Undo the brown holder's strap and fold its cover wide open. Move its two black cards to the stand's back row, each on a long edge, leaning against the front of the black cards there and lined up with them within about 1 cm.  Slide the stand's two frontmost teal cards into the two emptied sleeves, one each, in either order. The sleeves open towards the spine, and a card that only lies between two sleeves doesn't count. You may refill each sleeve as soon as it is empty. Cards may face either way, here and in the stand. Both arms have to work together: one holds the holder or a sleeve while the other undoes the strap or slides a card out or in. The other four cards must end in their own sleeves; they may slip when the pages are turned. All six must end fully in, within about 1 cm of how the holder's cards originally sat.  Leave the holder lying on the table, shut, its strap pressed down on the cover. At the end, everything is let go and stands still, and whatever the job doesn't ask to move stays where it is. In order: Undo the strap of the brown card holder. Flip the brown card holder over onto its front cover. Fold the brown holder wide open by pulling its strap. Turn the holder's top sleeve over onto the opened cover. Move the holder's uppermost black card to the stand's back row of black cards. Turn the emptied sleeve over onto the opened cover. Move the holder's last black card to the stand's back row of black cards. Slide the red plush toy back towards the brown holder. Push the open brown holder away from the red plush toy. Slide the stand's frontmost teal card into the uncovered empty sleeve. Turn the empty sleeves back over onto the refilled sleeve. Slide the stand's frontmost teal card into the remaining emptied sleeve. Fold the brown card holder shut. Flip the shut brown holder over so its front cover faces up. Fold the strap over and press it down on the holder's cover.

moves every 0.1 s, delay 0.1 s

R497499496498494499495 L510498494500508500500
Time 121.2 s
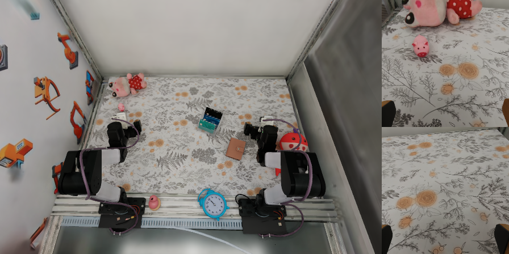C561 R581722374511543590599503486093 L414721380490545589599496513093

R493497491496487497495 L519495488500516501500
R490495487495482496492 L529493481500524501500
R488491485496478496495 L532490479500528501500
R485493484495476496492 L535491478500530501500
R483497482493475496494 L537494477499531502500
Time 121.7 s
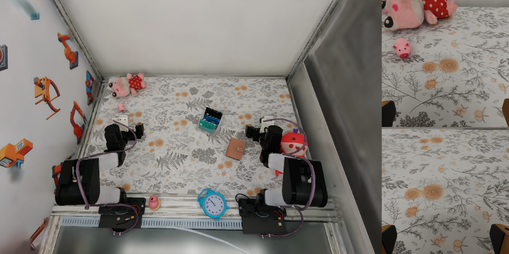C561 R580720370498547588600499503083 L422718374510543590599496491093

R481496482493474496492 L538497474498532502495
R481492484494474496495 L538497473498532502495
R482488487496474496492 L538498472498532501500
R483486487496474496494 L539497472498532501500
R483487485496474496492 L538495472498533501500
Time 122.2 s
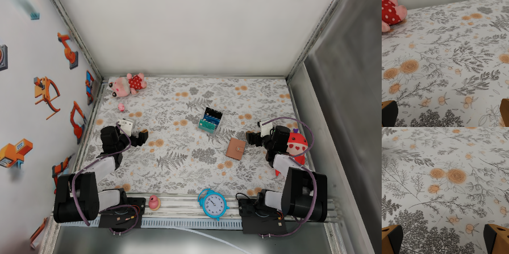C561 R575721365477556579595497530071 L434717366539545580590497457089

R483487484496474497494 L538491473500533501500
R482487482496474497492 L537486476501532500495
R482488481495474497494 L537484476502532500495
R482488480495474497492 L537484474502533500500
R483488480495474498494 L537484472502533499500
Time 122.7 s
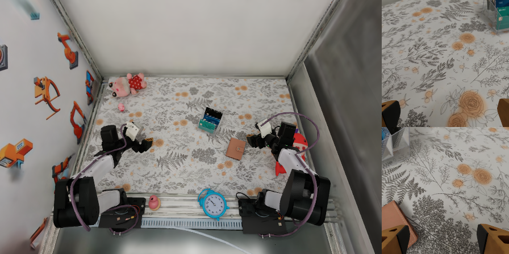C561 R570718360460563566583494556059 L445715357563548561571498430084

R484490478494474498492 L538485470501533499500
R484493477493475499494 L538487469500533499500
R483495475491475499492 L538489469499533499500
R483495474491475500495 L536491468498533498500
R483493474491475500492 L535490467497532498495
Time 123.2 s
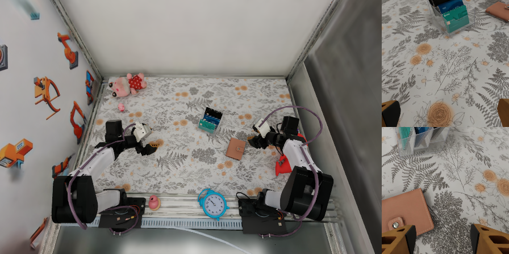C561 R566716356448570549563494577047 L457711349580549536540501409084

R482493473491475500494 L534489466497532498495
R482492472491475500492 L534488465497531497500
R482492472490476501495 L532488464497531497500
R481500477492482503500 L535498469496522496500
R482509482494488504500 L538506475496514496500
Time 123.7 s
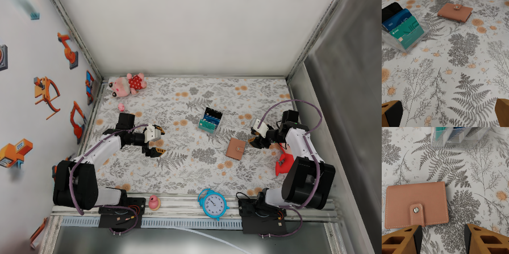C561 R563714351441575530541496591038 L469709341586551506506502400080

R485510485495493505500 L532508482496507496500
R486514488495496505500 L530513489496502496500
R486515492496497505500 L528514496497499497500
R486515495498498506500 L528515498497498498500
R489509496498498505500 L520509501498498498500
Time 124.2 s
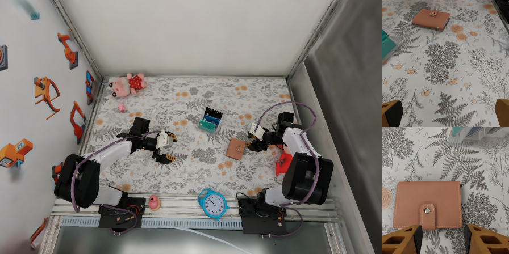C561 R560720349439576525536499593038 L482715334587549497497499400080

R490507497498499506500 L516507503498497498500
R489505498498499506500 L514507502
R488506496497499506500 L515509499
R488505494497499506500 L513509498
R489504495497500506500 L510507499
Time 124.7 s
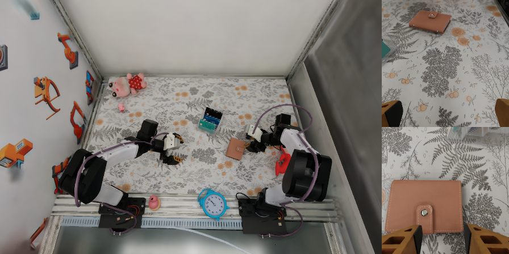C561 R560723350439575526535497593038 L488717334588548499499499400080

R489503495496500506500 L509506498
R489503494496500507500 L509507497
R489504494496500507500 L509507496
R489503493496500507500 L507507497
R489502494496500506500 L505506497
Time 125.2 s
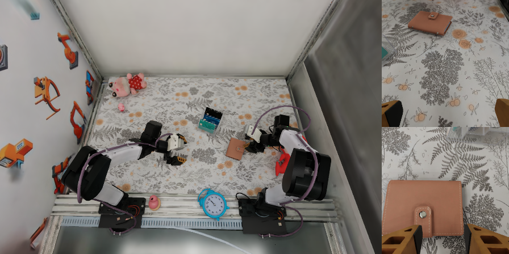C561 R559725350439575526536496593038 L491719334588548499500499400080

R490500494496499506500 L502505498
R490500493495499506500 L501504497
R490500493495500506500 L500504496
R490499493496500506500 L500504496
R490498493496500506500 L500504495
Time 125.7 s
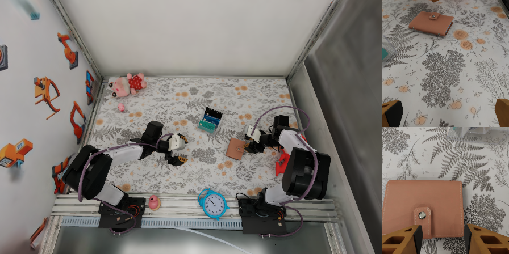C561 R559725350439575526536496593038 L492719335588548500500500400080

R490498493496499506500 L500504495
R490498492496499506500 L500504495
R490498492496499506500 L500504496
R490498492496499506500 L500504496
R491498492496499506500 L500503496
R491498493496499506500 L500503496
R492499493495499505500 L500503496
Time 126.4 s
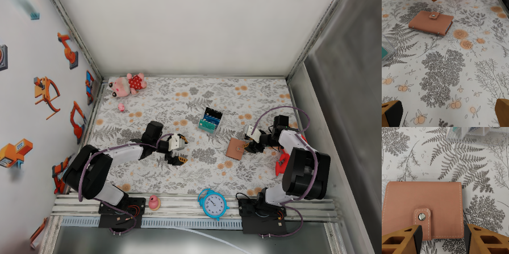C561 R559725350438574526536497593038 L492719335588548500500499400080

R492499493495500504500 L500503496
R493499493495500504500 L501502496
R493499493496500504500 L501502497
R494499493496500504500 L501502497
R494499493496500504500 L500502498
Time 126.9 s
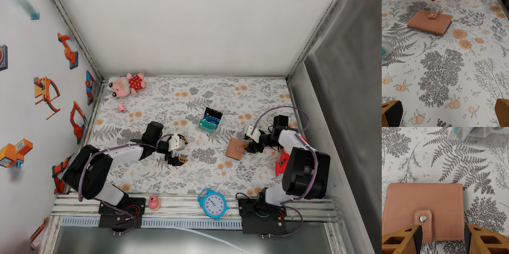C561 R558725350437574526535497593038 L492720334588548500500499400080

R494499493496500504500 L500502498
R494499493496500504500 L500502498
R494499493496500504500 L500502498
R494499493496500503500 L500502498
R496500493496500502500 L500501498
R497500495497500502500 L500501498
R498500496 L500501498
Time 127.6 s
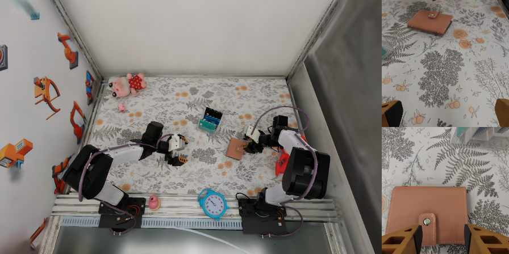C561 R557725349435572525535500594038 L492720334588548500500498400080

R499500497 L500501498
R499501497 L500501498
R499501497 L500501498
R499501497 L500501498
R500501497 L500501498
R499501497
R499501497
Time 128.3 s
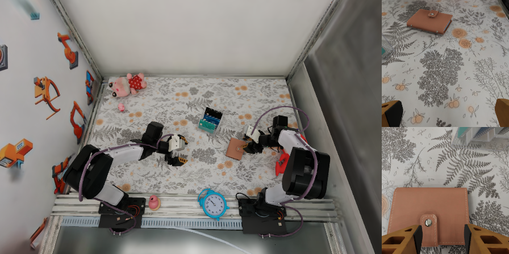C561 R557725349435572524535500594038 L492720334588548499500498400080

R500501497
R500501498
hold
hold
hold
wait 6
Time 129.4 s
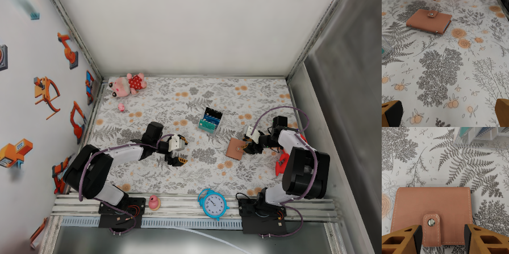C561 R557725348435572523535502594038 L492720334588548499500498400080

hold
R497506498501500502500
R495512495502500504500
R495512496502500504500
R496511501504500504500
R497508506506500503500
R497509506507500503500
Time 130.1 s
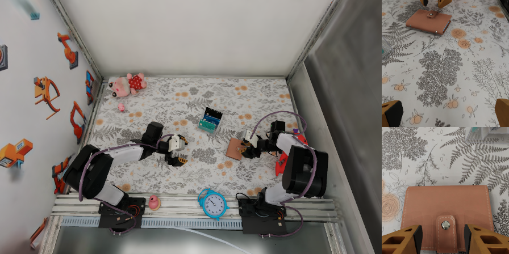C561 R554730345431569521535506594038 L492720334588548499500498400080

R498507505506500503500
R499506508506500502500
R499505509506500501500
R500504508505500500500
R501505507505501500500
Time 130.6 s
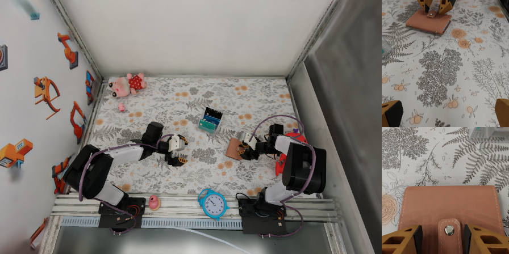C561 R553733344429566522534505594038 L492720334588548499500498400080

R500506507504501500500
R500505507504500499500
R501504506503500499500
R502504505502500498500
R502504505502500498500
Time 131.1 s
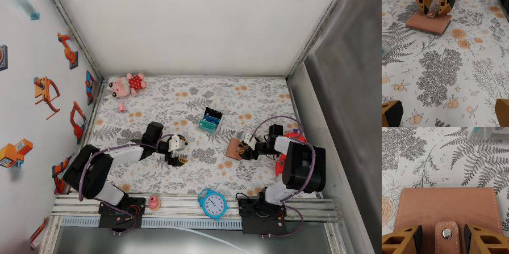C561 R553733345427565524534504594038 L492720334588548499500498400080

R502504504502500497500
R502504504502500497500
R503504504502501497500
R503504504502501497500
R503504504502500497500
R503504504502500497500
R503504504502500497500
R503504504502500497500
R503504504502500497500
R503504504502500497500
R502504504502500497500
R502504503502500497500
R502504503
R502504503
R502504503
R502504503501500498495
R502504503501500498495
R502504502501500498492
R502504501500500498492
R502504500500500498492
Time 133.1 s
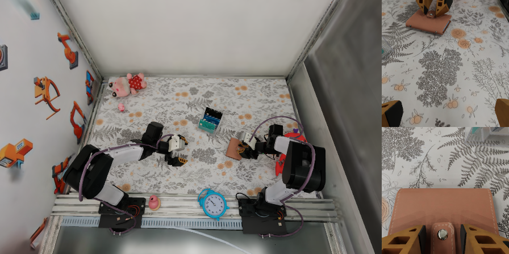C561 R553734346428564525534501594027 L492720334588548499500498400080

R501503499499500498492
R501503498499500498492
R502504498498501498492
R502504498498501498492
R502504498498501498495
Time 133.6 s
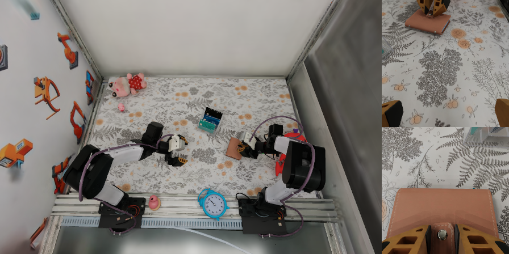C561 R553733347428564526534501594021 L492720334588548499500498400080

R502504497498501498495
R502504497498501498506
R502504497
R502504497
R502504497
R502504497
R502504497
R502503497
R502503497
R502504497
R502504497
R502503498
R502504497
R502503497
R495503492498497498500 L512502500
R488503488498493498500 L523505500
R481502484499489498500 L532506502
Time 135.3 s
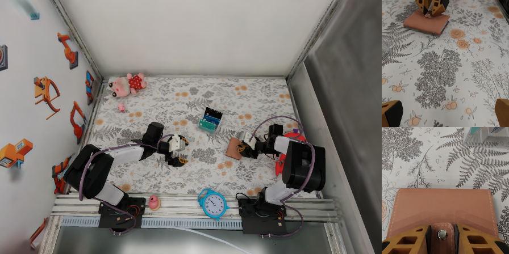C561 R553733347428564525534501594021 L494721331588548496497495400080

R475502479499486498500 L535504509503498500500
R474502476498485498500 L537499516505496499500
R476501474498485498500 L539495520507495498500
R500500500500500500500 L500500500500500500500
R500500500500500500500 L500500500
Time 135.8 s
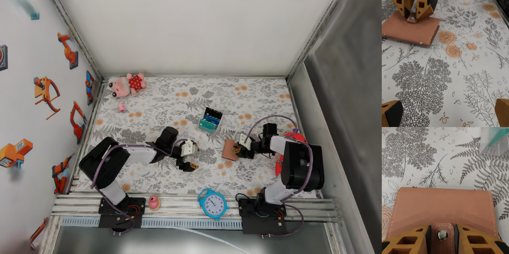C561 R545733344426564518523499597021 L506727328586550491494493400080

R505500501 L496499500
R503500501 L502495501
R503500501 L501495502
R503500501 L500496502
R503500501 L500499501
R503500500 L500500500500500500500
R504500500
R503500500
R503500501
R503500501
R503500501
R503500501
R503500501
R503500501
R503500501
R503500501
R503500501
hold
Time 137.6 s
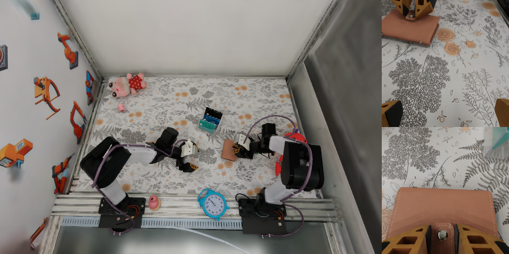C561 R546733345425564519524500597021 L504728328586550491495491401080

hold
hold
hold
R500500500
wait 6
R492501488499494499500 L504496506502499499500
R483501476497489498500 L509492511504497499500
R477501472497485498500 L513488517506496498500
R472501468497482498500 L517485523508494497500
R472501467496483499500 L524487524508494497500
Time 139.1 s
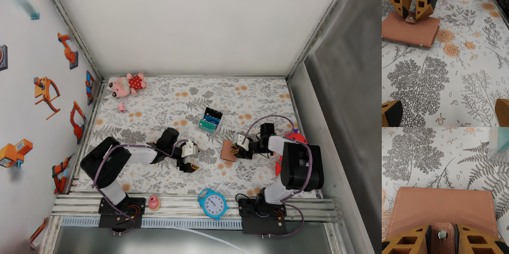C561 R543733343425565515518498598021 L506727328586550492496492400080

R475500468496484499500 L527492520507495498500
R478500470495486500500 L528496516505496499500
R483500473495489500500 L520495515505496499500
R500500500500500500500 L500500500500500500500
R500500500500500500500 L500500500
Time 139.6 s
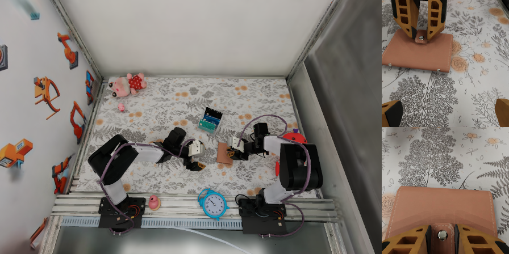C561 R539733341425566509510497599021 L513727329586550493496494400080

hold
L502499500
L500499502
L500499501
L500500500
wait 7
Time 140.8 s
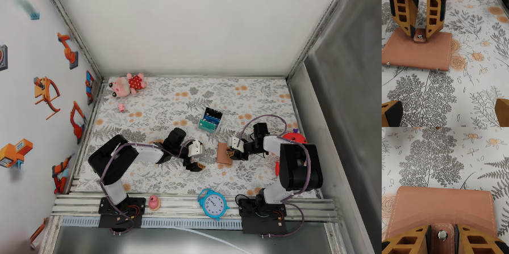C561 R539733341425566509510497599021 L512728329586550493496493400080

hold
hold
R500500500
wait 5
R498500497 L504500503
R496499494499498500500 L508499505501499500500
R495499492498497500500 L512498507
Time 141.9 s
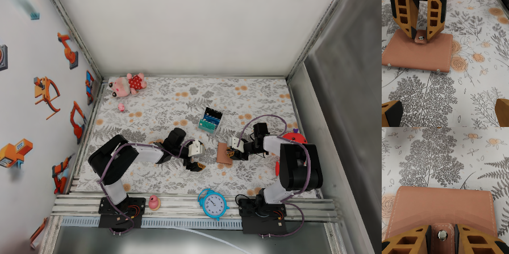C561 R539733341425566509510497599021 L512728329586550493496493400080

R494499489498496500500 L515495511503498499500
R494499490497496500500 L514492514504497498500
R493499488497495500500 L513491516505496498500
R492499486497494500500 L513491516505496498500
R491499485496494500500 L514491516505497499500
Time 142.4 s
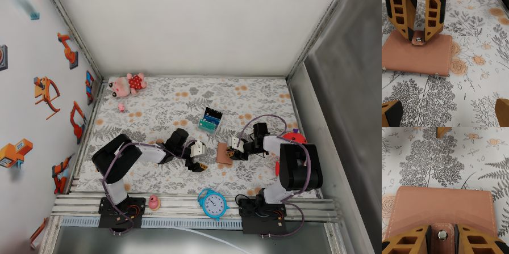C561 R538733340425566508509497600021 L515729329587550493496493400080

R491499484496494501500 L514491517505497499500
R491499483495494501500 L513492517505496499500
R491499482495494501500 L513493516504496499500
R492499483495495501500 L511494514504497499500
R494499485495496501500 L509493513504497499500
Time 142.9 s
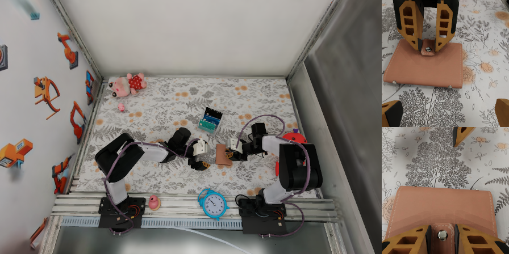C561 R537733339425566506505497600021 L518728331587549495497494400080

R495499486495497501500 L507493512504497499500
R495499486495497501500 L507493511504497499500
R495499486495497501500 L507493511504498499500
R495499486495497501500 L506493511504498499500
R495499486495497501500 L506493511504498499500
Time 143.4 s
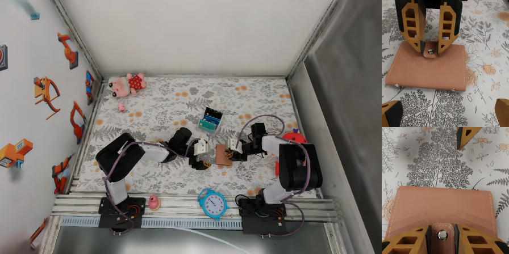C561 R537733339425566505505497600021 L519728331587549495498495400080

R495499487495497501500 L506493511504498499500
R497499490496498501500 L506493511504498499500
R498498494 L506493511504498499500
R499498497 L505494509503498499500
R499498498 L503497506
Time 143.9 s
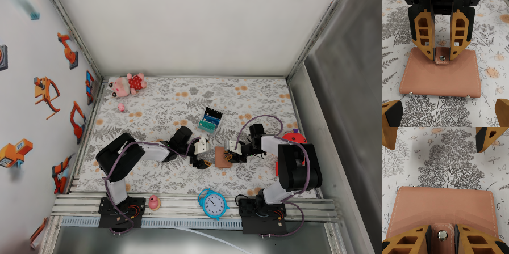C561 R535734336425566501501500600021 L520727333587548498499497400080

R499498498 L501500503
R499498498
R499498498
R499498498 L501499502
L501499501
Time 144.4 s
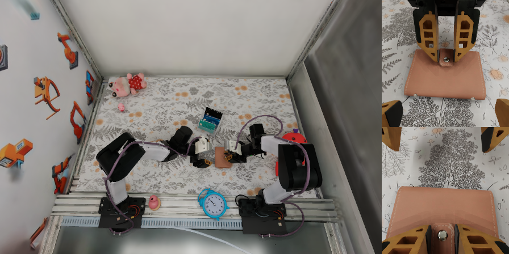C561 R535734335425566500501501600021 L520727334587549498499497400080

hold
R500499502
R500499502
R500499502
R500499502 L512502500500502500500
R500499502 L523506500500504500500
R500499502 L529509500500505500500
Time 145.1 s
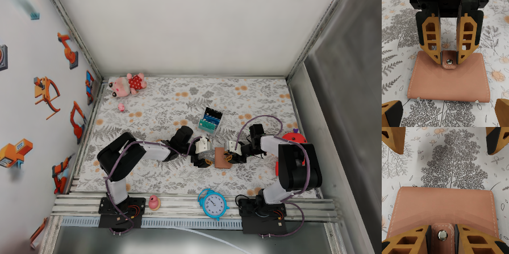C561 R535734335425566500501502600021 L524727334588548497498498400080

R500499502 L526510499500504500500
L519508499499503500500
L512508499
L508509500
L503511499
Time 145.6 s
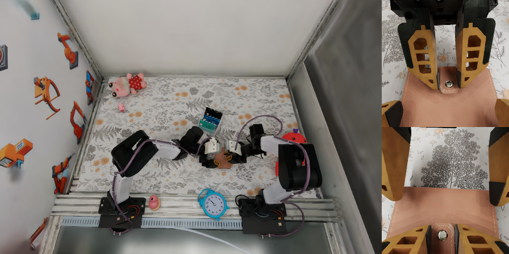C561 R535734335425566500501502600021 L531731333587548493493498400080

L501511500
L500507500
L499507500
L498509500
L497511499
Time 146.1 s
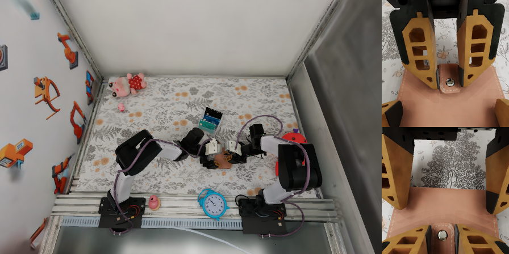C561 R535734335425566500501502600021 L532733334588547494493499400080

L495513498
L495513498
L494513497498500503500
L493513497498500503500
L493513497498500504500
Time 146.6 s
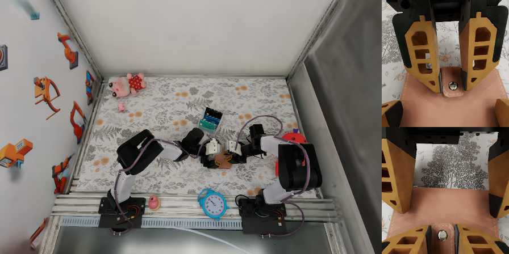C561 R535734335425566500501502600021 L533733334589546494493500400080

L493513497498500504500
L493513497498500504500
L493513497498500504500
L493513497498500504500
L493513497498500504500
L493513496498500504500
L494512496498500503500
L494512496498500503500
L494512495498500503500
L494512495498500503500
R501497501501502504508 L494512495498500503500
R501495501501504508500 L494512496498500503500
R501493500501505512500 L494512496498500503500
R501491500501506513500 L494512496497500504500
R503487500501504515500 L494512495497500504500
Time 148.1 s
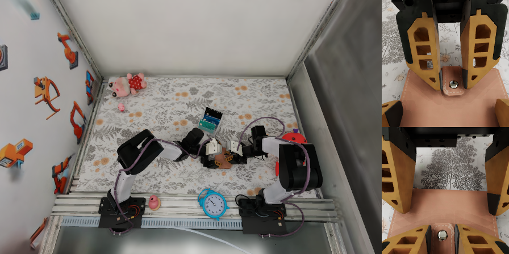C561 R536733335420560503505502600021 L533733334589545494493500400080

R505484500501502517500 L494512495497500504500
R508483501501501514500 L493512495497500504500
R509485500501500509500 L493514495497500505500
R509484501501499504500 L493514495497500505500
R508484501501499500500 L492515495497499506500
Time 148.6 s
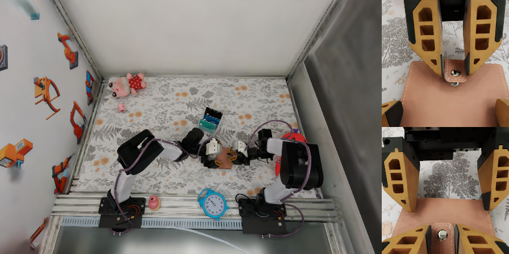C561 R538729334413548506508502600021 L534732334590543493492501400080

R507484502 L492516495497499506500
R506484501 L491516495497499506500
R505487502 L491516495496499506500
R504490502 L491517495496499507500
R504493502 L491517495496499507500
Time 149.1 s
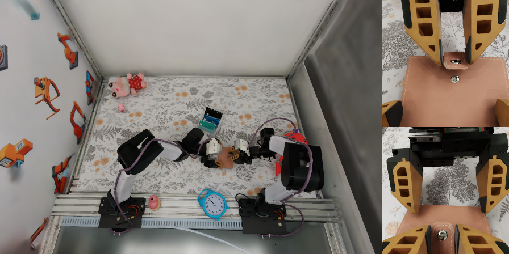C561 R539726334412548505508503600021 L534732334590543493492501400080

R504494502 L491517495496499507500
R503494502 L491517495496499507500
R503494502 L491517495496499507500
R503494503 L491517495496499507500
R503494503 L491516496496499507500
R503494502 L491516496496499506500
R503495502 L491516496497499506500
R503495502 L492516495497499506500
R503495503 L492516495496499506500
R503495503 L492516495496499506500
R503495503 L492516495497499506500
R503495503 L492516495496499506500
R503495503 L491516496496499506500
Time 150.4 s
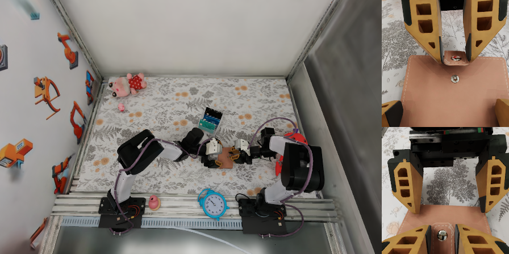C561 R539725334412548505508503600021 L534732334590543493492501400080

R503495502 L491516496497499506500
R503496503 L492516495497499506500
R502497503 L492516495497499506500
R502498503 L492516496497499506500
R501498503 L491516496497499506500
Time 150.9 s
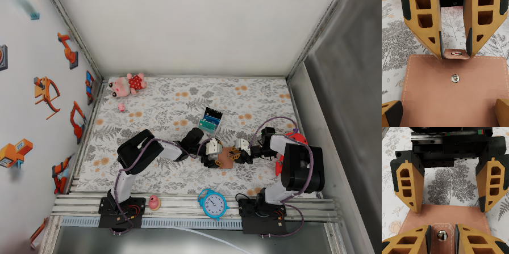C561 R540724334413548505507503600021 L534732334590543493492501400080

R501499503 L491516496497499506500
R501499503 L492516496497499506500
R501499503 L492516496497499506500
R500499503 L492516496497499506500
R500499503 L492516496497499506500
R500499503 L492516496497499506500
R501499503 L492516496497499506500
R500499503 L492516496497499506500
R502501503502500504500 L492516496497499506500
R504503503502500508500 L492516496497499506500
R504504503502500509500 L492516496497499506500
R505506503501500511500 L492516496497499506500
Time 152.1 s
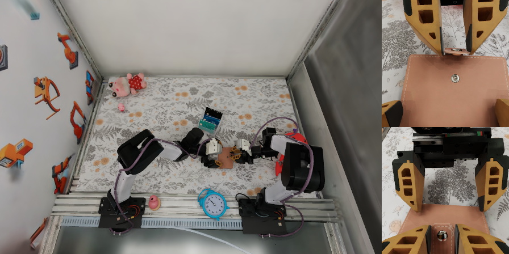C561 R541725333411545506507502600021 L534732334590543493492501400080

R505505503502500512500 L492515496497499506500
R504504503502500511500 L493514496497499506500
R501502503502500508525 L493513496497499505500
R500500503502500506525 L493513496497500505500
R499501501500500504515 L495510497498500504500
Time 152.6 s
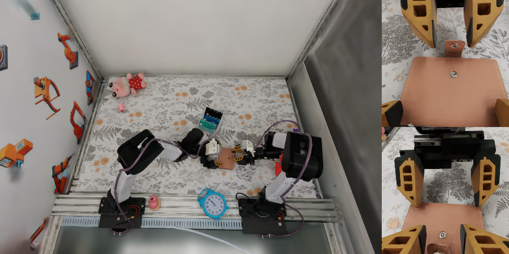C561 R542725335407537507507499600044 L533733334589544494493500400080

R498504496497500503500 L495510496498500504500
R498505494495500503500 L495510496498500504500
R498505494495501502500 L495510497498500504500
R498506494495501502500 L495510497498500504500
R498506494494501502500 L495510496498500504500
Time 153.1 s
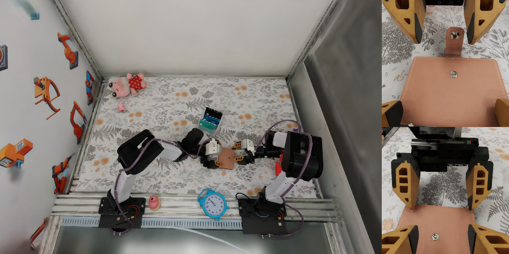C561 R542724336407536508507496600045 L533733334589544494493500400080

R498506494495500502500 L495510496498500504500
R499506494495500502500 L495510497498500504500
R499506494495500502500 L495510497498500504500
R498506494494501502500 L495510497498500504500
R498506494494501502500 L495510497498500504500
R498506494494501502500 L495510497498500504500
R498506494494501502500 L495510497498500504500
R498506494494501502500 L495510497498500504500
R499506494494500502500 L495510497498500504500
R499506494494500502500 L495510496498500504500
R499506494494500502500 L495510496498500504500
R499505495495501501500 L495510497498500504500
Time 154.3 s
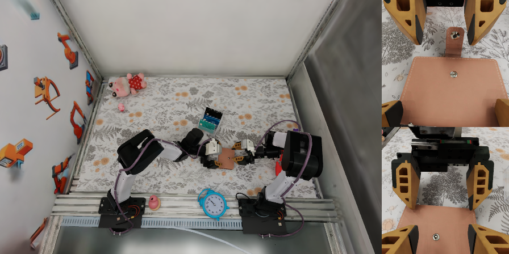C561 R542725335407535507507498600045 L533733334589544494493500400080

R499504495496501501500 L495510497498500504500
R499504495496500501500 L495510497498500504500
R499504495496500501500 L495510496498500504500
R499504495496500501500 L495510497498500504500
R499504495496500501500 L495510497498500504500
R499504495496500501500 L495510497498500504500
R499504495496500501500 L495510497498500504500
R499504495496500501500 L495510497498500504500
R499503495497500501500 L495510497498500504500
R499502496 L495510496498500504500
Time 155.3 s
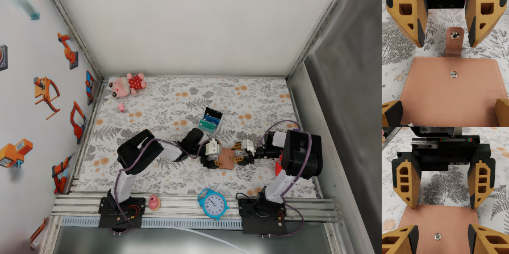C561 R542726335407535507507500600045 L533733334589544494493500400080

R499501497 L495510496498500504500
R499501497 L495510496498500504500
R499501497 L495510497498500504500
R499501497 L494510497498500504500
R499501497 L495510497498500504500
R500501497 L495510497498500504500
L495510496498500504500
L495510497498500504500
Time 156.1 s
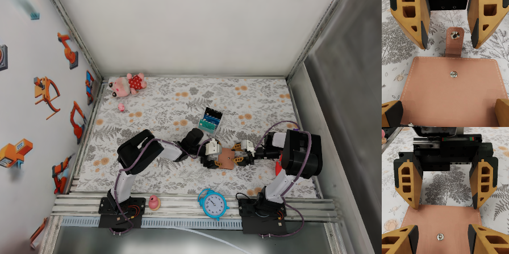C561 R542726334406534506507501600045 L533733334589544494493500400080

L495510497498500504500
L495510497498500504500
L495504496498500504500
L495498496498500504500
R507493500 L485487497498500504500
R513486501499502499500 L475476497498500504500
R511486502 L478477495498501503500
R507490503 L489476500
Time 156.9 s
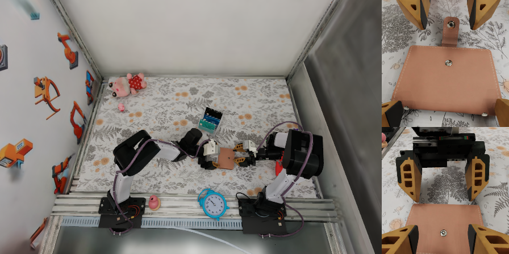C561 R545724334406533509510504599045 L525737331584554492494493400080

R502494502502498497500 L505466506504501492500
R502495503503498497500 L509463507505501490500
R502496504504498496500 L510463508505501490500
R503496504504498496500 L510463507505501490500
R503496505504498496500 L510463507505501490500
